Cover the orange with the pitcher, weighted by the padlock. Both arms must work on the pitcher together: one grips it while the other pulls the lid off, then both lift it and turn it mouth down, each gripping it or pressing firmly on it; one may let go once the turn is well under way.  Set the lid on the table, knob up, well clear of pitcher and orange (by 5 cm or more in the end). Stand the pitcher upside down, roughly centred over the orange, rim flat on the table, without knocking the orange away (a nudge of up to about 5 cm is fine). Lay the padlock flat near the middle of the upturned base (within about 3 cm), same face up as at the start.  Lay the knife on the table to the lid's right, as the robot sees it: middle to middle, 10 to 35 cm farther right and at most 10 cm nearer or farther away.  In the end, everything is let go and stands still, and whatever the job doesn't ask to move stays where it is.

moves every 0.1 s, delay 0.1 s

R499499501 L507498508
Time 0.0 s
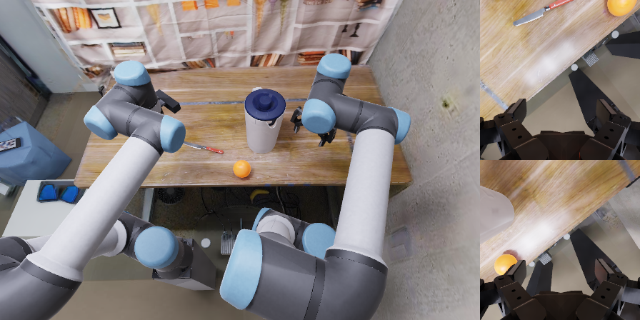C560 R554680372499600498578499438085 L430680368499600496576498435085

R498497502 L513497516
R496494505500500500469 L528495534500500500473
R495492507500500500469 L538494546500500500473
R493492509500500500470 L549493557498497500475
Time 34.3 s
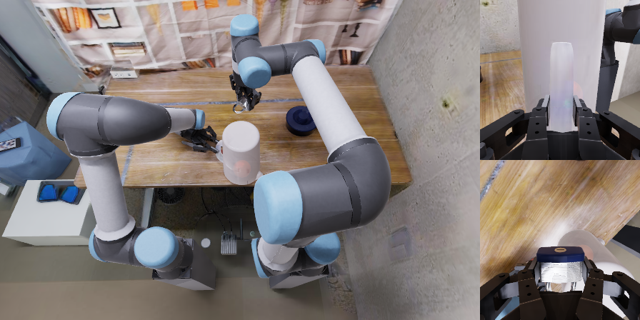C560 R500675404500600500566500425049 L472728393586521454453501412025

R496505430 L501506499
R497507450 L501505500
R498507467 L501505500
R499506486 L501505500499501500527
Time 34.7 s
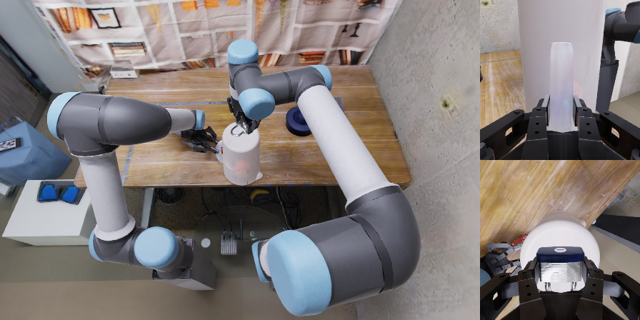C560 R499676382500600500566500425049 L472728393586521454453501412025

R500504494 L501504499499501500527
R500503499 L501504500499501500527
R501503500 L501504500498500500518
R500503500 L501504500499500500506
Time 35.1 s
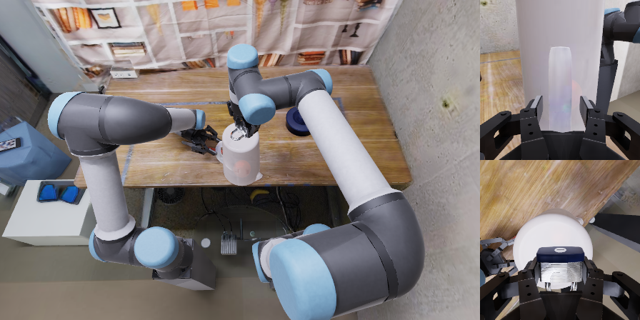C560 R499676379500600500566500425049 L472728393586521453452501412049

R500503500 L501504500
R500503500 L501504500
R501503500 L501504500
R501503500 L501504500
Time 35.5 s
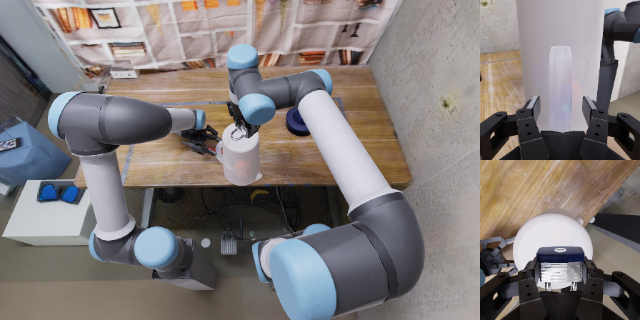C560 R499677379500600500566500425049 L472728393586521453452501412052

R500502500 L501504499
L501504499
L501503500
R500502500 L501503500
R500502500 L501503500
L501503500
L501503500
L501503500
L500503500
L500502500
hold
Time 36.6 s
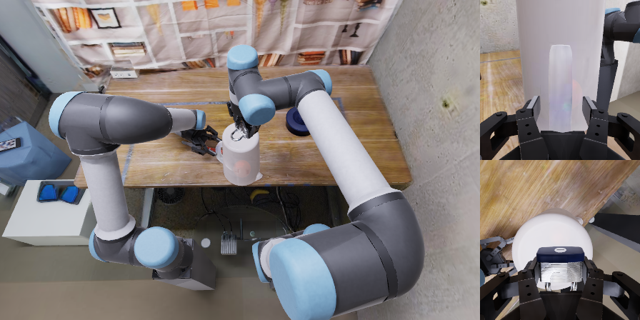C560 R499677379500600500566500425049 L472729393586521453452501412052

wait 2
R500503503 L494499502
R500506506 L487498505
R499511509 L471497498500496501500
R499514510 L460497489500492501500
R499515507 L450497468500486500500
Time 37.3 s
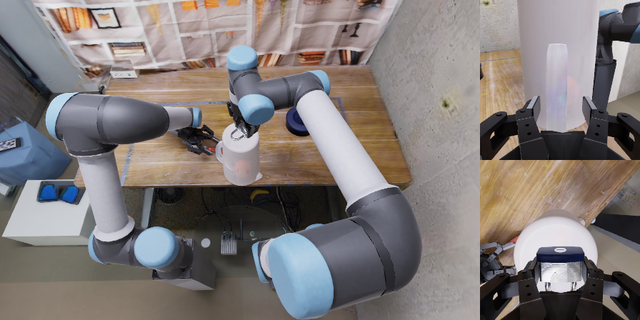C560 R499680382500600500566500425049 L466728393587521455454500411052

R500513503 L447497455500483500500
R500508500 L448497447501482500500
R500505500 L452497450501483500500
L466497464501488500500
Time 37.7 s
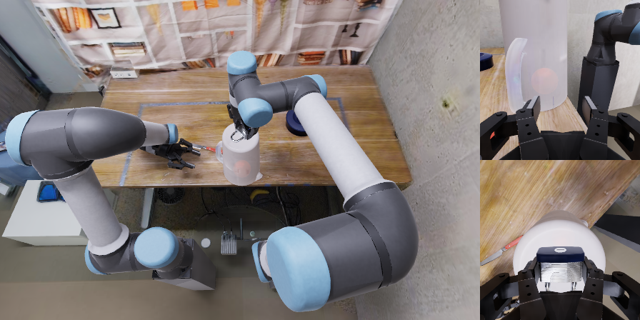C560 R498684383500600500566500425049 L447728377594521474473499404052

L477498476501492500500
L490498491501497500500
L496498495
R500495500500500500527 L500497499
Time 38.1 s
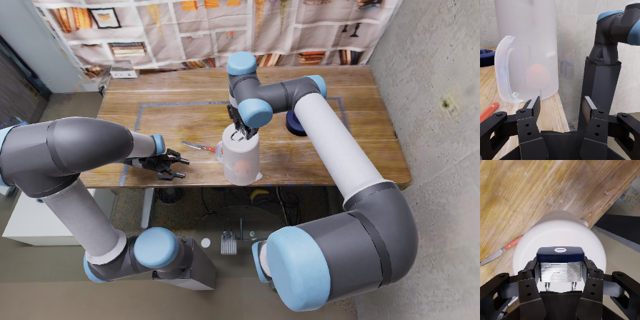C560 R498684383500600500566500425049 L440728369596521483483499402052

R500491500500500500527 L500498499
R500477500500500500527 L500498500
R500466501501500500521 L500498500
R500463501501500501509 L500498500
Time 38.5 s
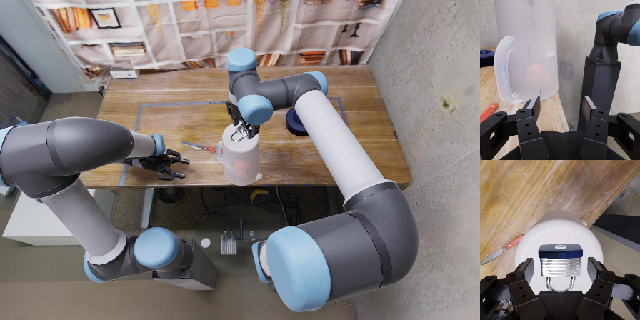C560 R498680383501600499566499425071 L440728369596521483483499402052

R500470500 L500498500
R500483499
R500491500
R500497500
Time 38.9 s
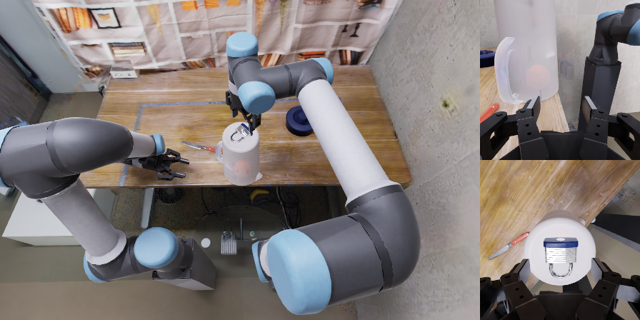C560 R498671383500600500566500425076 L440728369596521483483499402052

R500497500
R500497500
R500497500
R500498500
R500498500
R500498500
R500498499
R500498499
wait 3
R494498508499506497500
R487498516499511494500
R472500534498522487500
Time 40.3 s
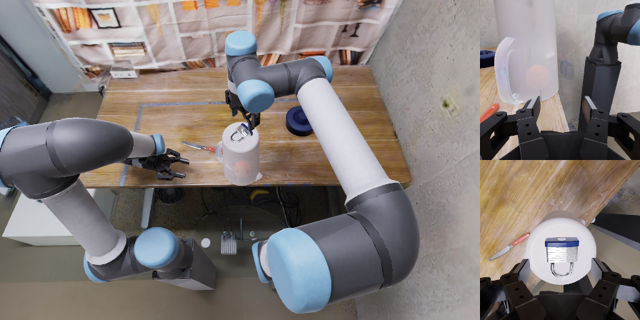C560 R497670384502600499563499422076 L440728369596521483483500402052

R463503545498529482500
R454515552499536478468
R454526549501537477468
R458546537504538475470
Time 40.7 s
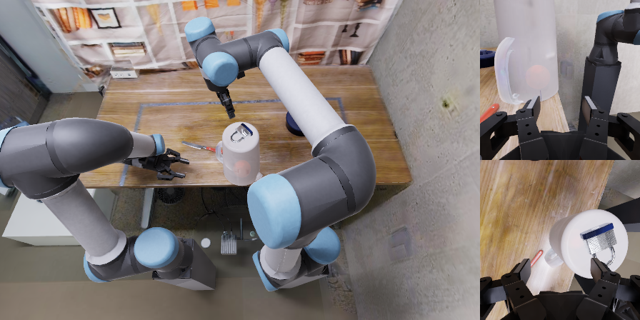C560 R484673400523597493528487405067 L440728369596521483483500402052

R464558527506537474485
R471571513508532476500
R475575506508527479500
R479579500505516487500
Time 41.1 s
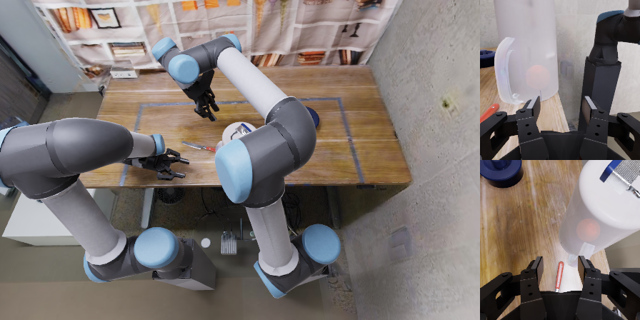C560 R471694409547587485481494402044 L440728369596521483483500402052

R480579499503509492500
R481579499501502498500
R480579498
R483567499
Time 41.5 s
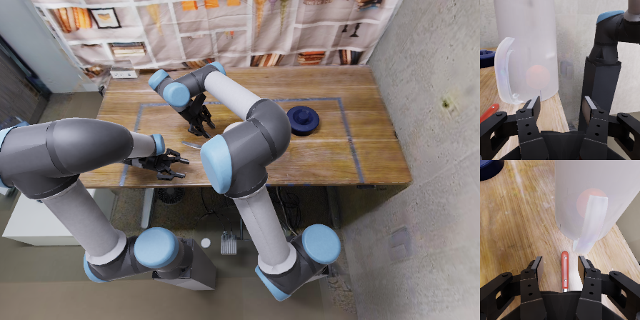C560 R463722409553583483469500405044 L440728369596521483483500402052

R486555499
R493530499
R498515498
R501504498
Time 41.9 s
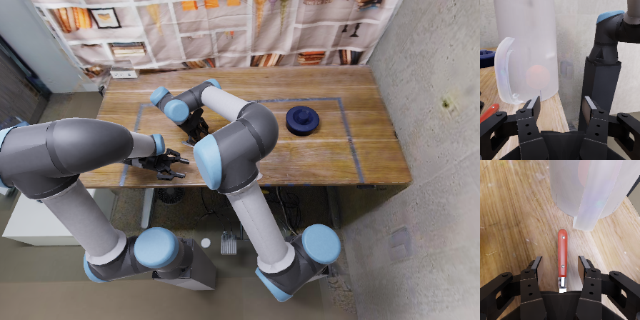C560 R459738409553583483470500405044 L440728369596521483483500402052

R501503499
R500502499
R500502499
R500503499
R500502500
hold
hold
R501502500
R500502500
R500502500
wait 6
R504504498
R507508496500501500500
R513516494
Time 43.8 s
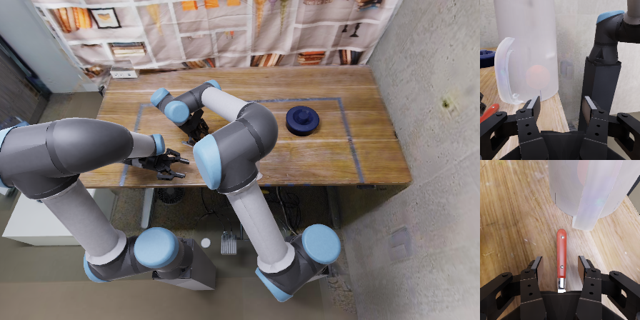C560 R459740408553583483469500405044 L440728369596521483483500402052

R516519494500502500500
R515518495
R512513496
R507506498
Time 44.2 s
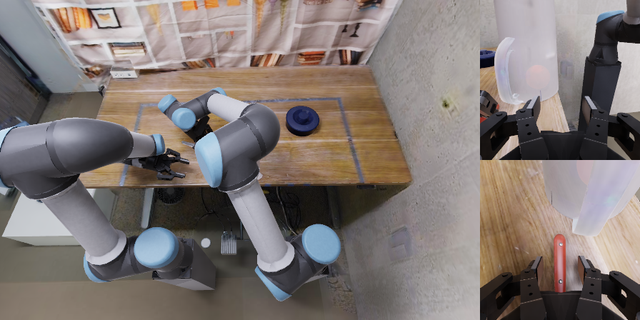C560 R464747406553583481468500405044 L440728369596521483483500402052

R504501499
R501497501
R501497501
R501497501
R501497501
R501497501
R501497501
R501497501
R501497501
R501497501500500500460
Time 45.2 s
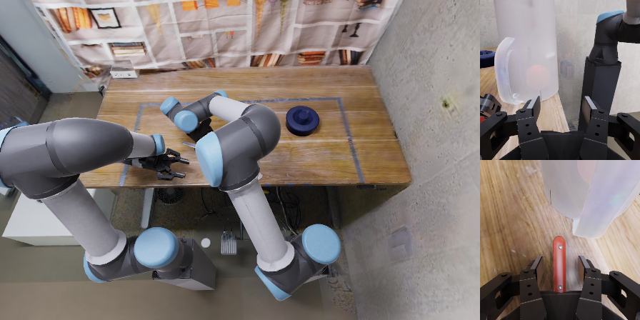C560 R466749405553583481467500405044 L440728369596521483483500402052

R501497501500500500460
R500497501500500500460
R500496500500500500472
R500496500500500500484
